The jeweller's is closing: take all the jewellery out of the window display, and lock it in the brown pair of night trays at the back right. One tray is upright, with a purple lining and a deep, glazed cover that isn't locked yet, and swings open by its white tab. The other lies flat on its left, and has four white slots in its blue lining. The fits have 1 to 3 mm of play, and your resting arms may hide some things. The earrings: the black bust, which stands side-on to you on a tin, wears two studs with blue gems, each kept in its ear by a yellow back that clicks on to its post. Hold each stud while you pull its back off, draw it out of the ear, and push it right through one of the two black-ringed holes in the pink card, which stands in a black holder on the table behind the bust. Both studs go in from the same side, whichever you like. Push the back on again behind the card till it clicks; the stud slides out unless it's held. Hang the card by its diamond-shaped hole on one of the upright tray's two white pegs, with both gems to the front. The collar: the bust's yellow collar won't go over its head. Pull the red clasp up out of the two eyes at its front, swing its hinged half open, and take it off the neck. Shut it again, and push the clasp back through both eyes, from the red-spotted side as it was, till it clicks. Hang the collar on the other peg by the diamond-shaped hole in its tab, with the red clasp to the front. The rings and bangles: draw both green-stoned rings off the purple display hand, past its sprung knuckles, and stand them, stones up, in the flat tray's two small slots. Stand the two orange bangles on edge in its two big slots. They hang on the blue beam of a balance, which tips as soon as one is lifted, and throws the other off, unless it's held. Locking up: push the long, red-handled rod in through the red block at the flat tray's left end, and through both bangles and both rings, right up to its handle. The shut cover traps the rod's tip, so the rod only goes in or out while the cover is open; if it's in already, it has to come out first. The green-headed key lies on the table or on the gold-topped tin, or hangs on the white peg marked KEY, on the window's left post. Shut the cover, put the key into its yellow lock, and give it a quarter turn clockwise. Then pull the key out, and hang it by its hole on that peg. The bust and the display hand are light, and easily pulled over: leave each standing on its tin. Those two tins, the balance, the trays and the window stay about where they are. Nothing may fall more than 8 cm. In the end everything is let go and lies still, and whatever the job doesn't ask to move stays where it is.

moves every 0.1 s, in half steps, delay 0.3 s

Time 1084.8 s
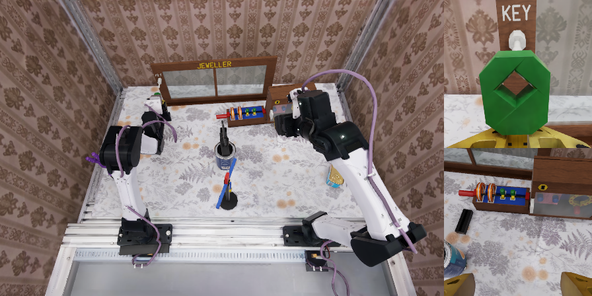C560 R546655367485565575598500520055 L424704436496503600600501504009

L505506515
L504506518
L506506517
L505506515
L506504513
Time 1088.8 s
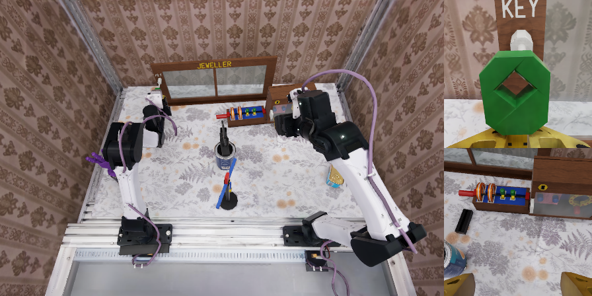C560 R546655367485565575598500520055 L423705443495504600600501505009

L512506501
L512504501
L512504501
L512504501
L512502501
L512502501
L509502500
L509500500
L509500500
L509500500
L509500500
L509500500
L507500501
L504500500
L504500500
L504500500
L504500500
L504500500
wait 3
L504500505
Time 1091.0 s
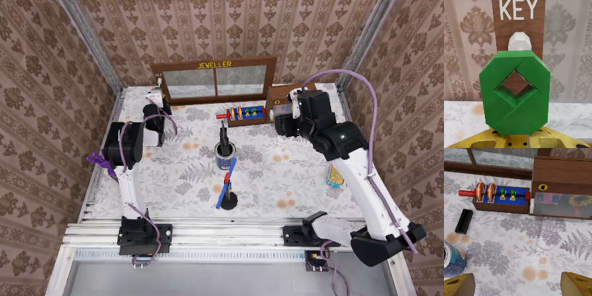C560 R546655367485565575598500520055 L423705444496504600600501504009

L505500511502502499492
L504502509
L503502505
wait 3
L496496502
L494496501
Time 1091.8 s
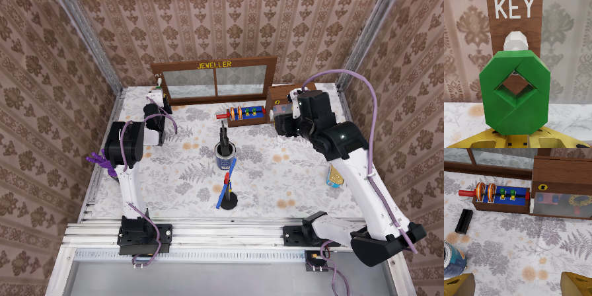C560 R546655367485565575598500520055 L424706446496504600600500503009

L494496501
L491498500
L493498499
L493498499
L494498501
L493498499
L493498499
L493498499
L493498499
L493498499
L496498500
L496498500
L496498500
L496498500
L496498500
L496498500
L496498500
L497498499
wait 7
L494498501
L491498500
L493498499
hold
hold
